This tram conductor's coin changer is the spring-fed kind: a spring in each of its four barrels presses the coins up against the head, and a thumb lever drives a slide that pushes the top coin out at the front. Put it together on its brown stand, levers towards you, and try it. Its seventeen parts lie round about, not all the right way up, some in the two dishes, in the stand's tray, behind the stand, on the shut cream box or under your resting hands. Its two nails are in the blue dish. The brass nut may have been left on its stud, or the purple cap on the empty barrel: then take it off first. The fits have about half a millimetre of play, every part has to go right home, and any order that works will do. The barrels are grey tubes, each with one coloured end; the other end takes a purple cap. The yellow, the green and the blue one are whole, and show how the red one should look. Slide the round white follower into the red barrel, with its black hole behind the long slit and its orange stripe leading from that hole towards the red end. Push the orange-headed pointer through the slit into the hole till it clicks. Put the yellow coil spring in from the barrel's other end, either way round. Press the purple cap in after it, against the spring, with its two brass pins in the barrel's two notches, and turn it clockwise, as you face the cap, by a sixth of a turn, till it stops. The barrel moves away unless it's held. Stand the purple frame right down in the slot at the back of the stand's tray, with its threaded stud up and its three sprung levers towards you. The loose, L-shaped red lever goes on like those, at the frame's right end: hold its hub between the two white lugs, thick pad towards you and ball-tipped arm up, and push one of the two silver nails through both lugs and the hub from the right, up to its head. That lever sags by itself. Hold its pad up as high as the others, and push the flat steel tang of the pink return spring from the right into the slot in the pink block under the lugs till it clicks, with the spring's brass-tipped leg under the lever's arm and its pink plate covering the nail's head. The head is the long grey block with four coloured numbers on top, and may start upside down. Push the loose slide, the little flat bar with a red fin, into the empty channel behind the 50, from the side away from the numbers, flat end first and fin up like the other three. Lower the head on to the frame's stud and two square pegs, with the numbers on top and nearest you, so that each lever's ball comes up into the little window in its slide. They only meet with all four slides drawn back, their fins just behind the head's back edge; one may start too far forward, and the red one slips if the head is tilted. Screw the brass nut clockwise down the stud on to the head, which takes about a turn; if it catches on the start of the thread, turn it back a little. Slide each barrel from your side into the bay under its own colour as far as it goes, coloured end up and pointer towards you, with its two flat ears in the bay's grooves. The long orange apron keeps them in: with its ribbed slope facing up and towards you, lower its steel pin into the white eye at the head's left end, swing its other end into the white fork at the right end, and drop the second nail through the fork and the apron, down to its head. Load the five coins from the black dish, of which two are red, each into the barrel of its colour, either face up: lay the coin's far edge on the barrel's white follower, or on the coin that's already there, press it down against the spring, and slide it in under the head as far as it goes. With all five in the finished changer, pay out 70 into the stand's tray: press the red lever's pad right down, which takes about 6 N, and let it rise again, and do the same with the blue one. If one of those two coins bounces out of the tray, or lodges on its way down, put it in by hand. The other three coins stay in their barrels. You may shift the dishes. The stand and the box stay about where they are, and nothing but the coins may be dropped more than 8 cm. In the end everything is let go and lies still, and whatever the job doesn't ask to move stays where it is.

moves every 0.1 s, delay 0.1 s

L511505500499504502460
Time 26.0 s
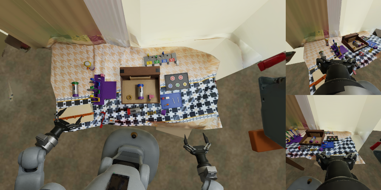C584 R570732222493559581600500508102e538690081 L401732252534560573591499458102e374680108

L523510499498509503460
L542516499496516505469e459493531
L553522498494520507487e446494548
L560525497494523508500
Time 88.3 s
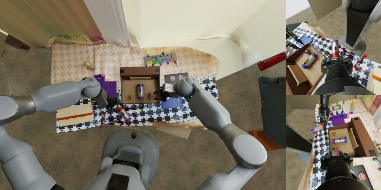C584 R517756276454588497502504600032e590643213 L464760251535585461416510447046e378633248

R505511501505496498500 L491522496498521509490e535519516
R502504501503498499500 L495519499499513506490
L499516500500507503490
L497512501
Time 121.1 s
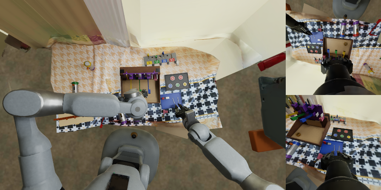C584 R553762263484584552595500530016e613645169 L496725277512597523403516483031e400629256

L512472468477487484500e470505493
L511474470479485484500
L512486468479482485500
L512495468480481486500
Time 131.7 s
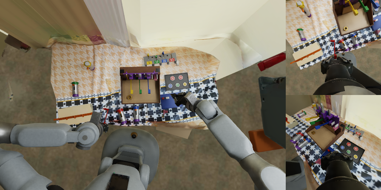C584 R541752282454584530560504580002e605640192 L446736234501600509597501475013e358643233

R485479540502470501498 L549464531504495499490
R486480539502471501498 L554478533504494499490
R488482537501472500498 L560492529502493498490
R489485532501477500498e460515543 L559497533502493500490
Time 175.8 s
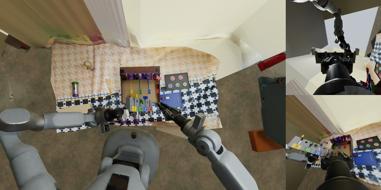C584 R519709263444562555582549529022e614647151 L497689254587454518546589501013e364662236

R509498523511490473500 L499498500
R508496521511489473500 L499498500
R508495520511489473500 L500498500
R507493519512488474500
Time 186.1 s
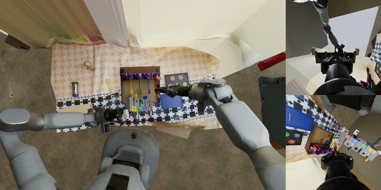C584 R513705281418554518444429458007e595609198 L497689254587454518547588501013e364662236

R485502499484524514493
R487502499486520512493
R489501499489517510493
R492501499493512507493e509510491
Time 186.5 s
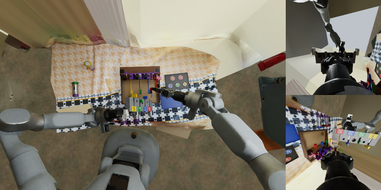C584 R508705282418545535450414492007e599612194 L497689254587454518547588501013e364662236

R494502497495507505493e507509493
R498500500497504503493
hold
hold
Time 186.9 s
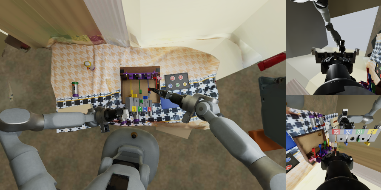C584 R507706281418543538453412499007e601614192 L497689254587454518547588501013e364662236

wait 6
R499501497
R499500495
R498500493501499500493
R499501494
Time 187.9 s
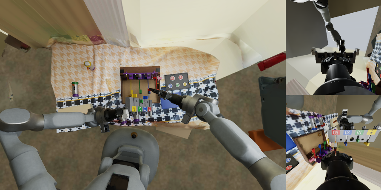C584 R506705280418542538453412498007e601615191 L497689254587454518547588501013e364662236

R499501496
R500501498
hold
hold
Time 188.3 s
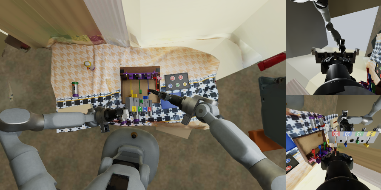C584 R506706279418542538453412498007e602615190 L497689254587454518547588501013e364662236

hold
hold
hold
hold
hold
R499499500
R498499500
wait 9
R500500499
R500499499500499501493
R500499499
R501500500
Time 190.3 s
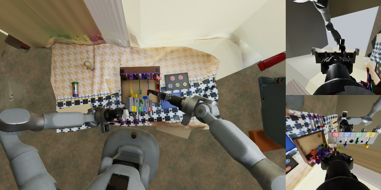C584 R506705278417542537454411498007e602615190 L497689254587454518547588501013e364662236

R501501499
hold
R501500497
R501500496
R501501496
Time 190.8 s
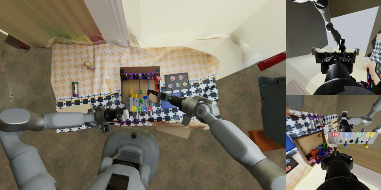C584 R506705278417542537454411497007e602615190 L497689254587454518547588501013e364662236

R500501497
R500502497
R500502498
R500502498
R500502498
R501501498
R501501498
R500502498
R500502498
R500501498
R501501498
R501501498
R501502500
R501501503
R501501504
R500501502
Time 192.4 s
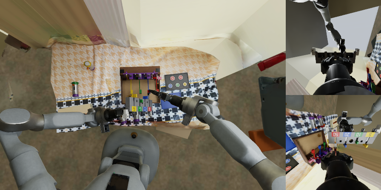C584 R506705279417542537454411497007e602615190 L497689255587454518547589501013e364662236

hold
hold
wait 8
R499500500500499499493
R499500499
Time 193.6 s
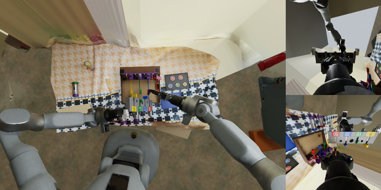C584 R506706279417542537454411498007e602615190 L497689254587454518547588501013e364662236

hold
R501500499
R501501498
R501501497
R501501495
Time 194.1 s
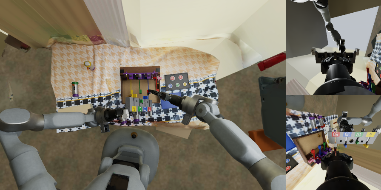C584 R506705278417542536454411497007e602615190 L497689254587454518547588501013e364662236

R501501496
R501501497
R501502498
R500502498
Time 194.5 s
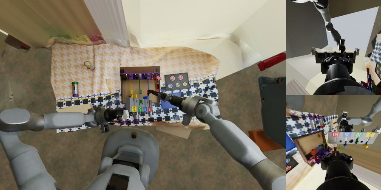C584 R506705278417542537454411497007e602615190 L497689254587454518547588501013e364662236

R500502498
R501502498
R501502498
R500502498
R500502498
R501502498
R501502498
R500502498
R500502498
R501501500
R501501503
R501502504
R500501502
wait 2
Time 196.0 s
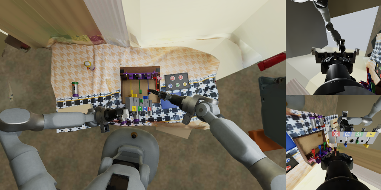C584 R506706279417542536453412497007e601615191 L497689254587454518547588501013e364662236

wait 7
R499501500501501500493
hold
hold
hold
hold
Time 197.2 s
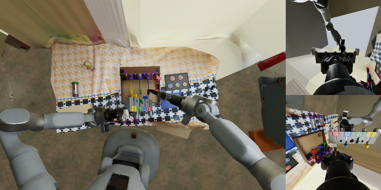C584 R506706279417542537454412497007e601615191 L497689254587454518547588501013e364662236

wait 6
R500500499
R500500499499499500493
hold
R501499501
R500499500
R500499499
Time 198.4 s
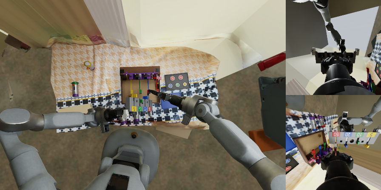C584 R506706278417542536454412497007e602615190 L497689254587454518547588501013e364662236

hold
R500499498
R500499496
R500500496
R500500498
hold
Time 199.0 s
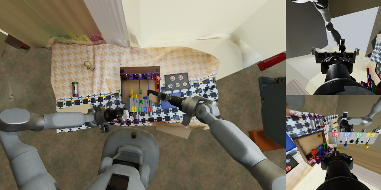C584 R506705278417542537454411497007e602615190 L497689254587454517547588501013e364662236

R500501498
R500501498
R500501498
R500501498
R500501498
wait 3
R500500501
R500500504
R500500505
R500500504
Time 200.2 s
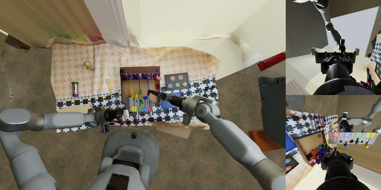C584 R506706278417543536453412497007e602614190 L497689255587454518546589501013e364662236

R501498504 L500499497
R501498504 L500499497
R501498504 L500499498
R501498505 L500499498
R501498505
R501499504
R501499503
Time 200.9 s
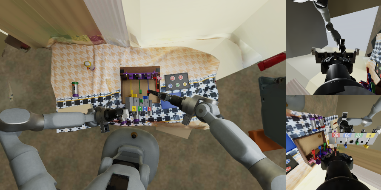C584 R506706278417542536454411497007e601614191 L497689254587454518546589501013e364662235

R501499503
R501499503
R501499503
R501499503
R501499503
R500499502
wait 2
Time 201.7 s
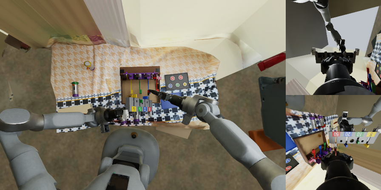C584 R506706279417542536453412497007e601614191 L497689254587454518547588501013e364662235

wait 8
R500499499
hold
R500500499
R500500498
R501500498
R501500497
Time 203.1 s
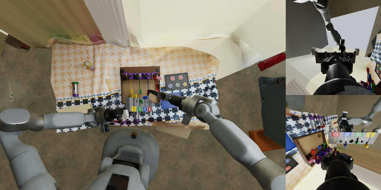C584 R505705278417542536454411497007e602614190 L497689254587454518547588501013e364662235

R501501496
R501501496
R501502497
R501502497
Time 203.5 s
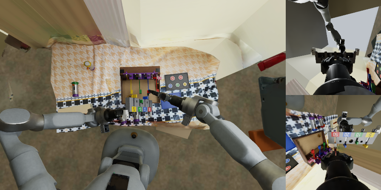C584 R506705278417542537454411497007e602614190 L497689254587454517547588501013e364662235

R501502497
R500502497
R500502497
R500502497
R500502497
R500502497
R500502498
R500501498
R500501498
R500501498
R500502501
R501502503
R501502504
R501501504
R500500503
R501498504 L501499498
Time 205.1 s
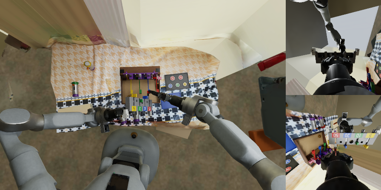C584 R506706278417543536454411497007e602615190 L497689255587454518546589501013e364662235

R501498504 L501499498
R501498504 L500499499
R501498504
R501498504 L501499499
R501499504 L501499499
R501499503
hold
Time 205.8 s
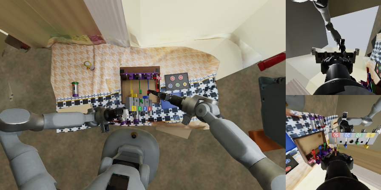C584 R506706278417543536454412497007e601615191 L497689255587454518546589501013e364662235

hold
hold
hold
hold
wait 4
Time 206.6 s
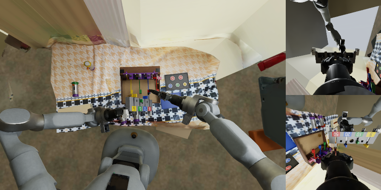C584 R506706279417542536453412497007e601615191 L497689255587454518547589501013e364662236

hold
R498500500
R498500501
hold
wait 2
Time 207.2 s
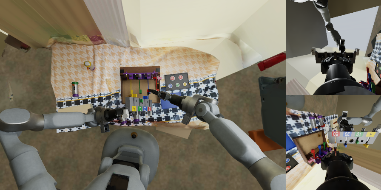C584 R506706279417542536454412497007e601615191 L497689255587454518547589501013e364662236

hold
hold
hold
hold
hold
hold
R500501500
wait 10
R500500499500499501493
R501500499
R501501499
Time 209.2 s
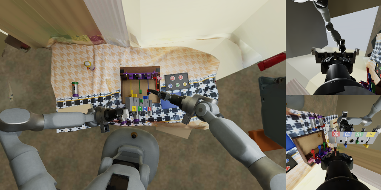C584 R506706279416542536454411497007e601615191 L497689255587454518547588501013e364662236

R500500498
R500500498
R500501497
R501501496
R501500495
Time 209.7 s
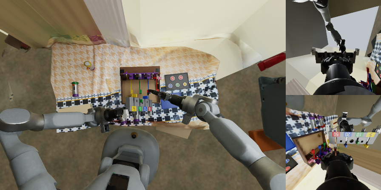C584 R506706279416541536454411496007e601615191 L497689254587454518547588501013e364662236

R501500496
R500501497
hold
hold
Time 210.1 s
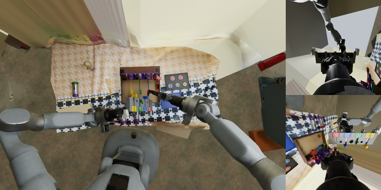C584 R506706278416542536454411497007e602615190 L497689254587454518547588501013e364662236

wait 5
R500501496
R500501493
R500500491
R500500491
R500500491
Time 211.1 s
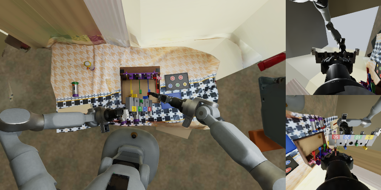C584 R506706275416542536454411497007e603615188 L497689254587454518547589501013e364662236

R500500491
R500500491
R500500492
R500500494
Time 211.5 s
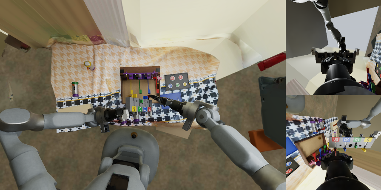C584 R506706272417542536454411497007e604615185 L497689254587454517547588501013e364662236

R500500493
R499501492e505505492
R498501491e505505492 L499501502
R498501492 L498501502
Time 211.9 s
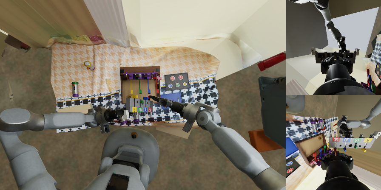C584 R507705270417541537454411496007e605616183 L497689253587454517547588500013e364662236

R498501494 L498501502
R498501496 L499501502
R498501496 L499501502
R498501497 L499501502
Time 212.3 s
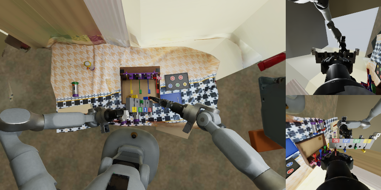C584 R507705269417542537454411497007e606616182 L497689254587454517547588501013e364662236

R498501497
R498501498
R499501498
hold
hold
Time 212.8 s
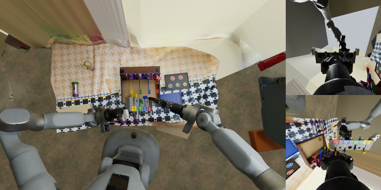C584 R506706269416542536454411497007e606616182 L497689255587454518547588501013e364662236

hold
R500500500500500500515
R500500500500500500515
R500500500500500500512
hold
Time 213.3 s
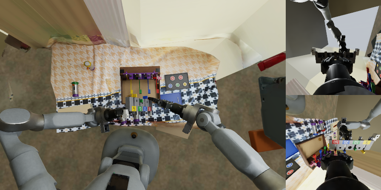C584 R506706269416542536454411497019e606616182 L497689255587454518547588501013e364662236

hold
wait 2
R509494496
R518488492
R515472495
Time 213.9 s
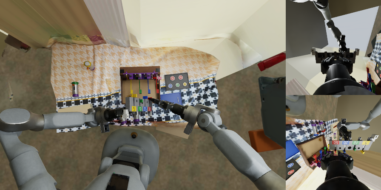C584 R510704267416542535454411497020e607616178 L497689254587454518547588501013e364662236

R506459496
R498452498e505496469
R495453498e504498473
R493460499502501500500
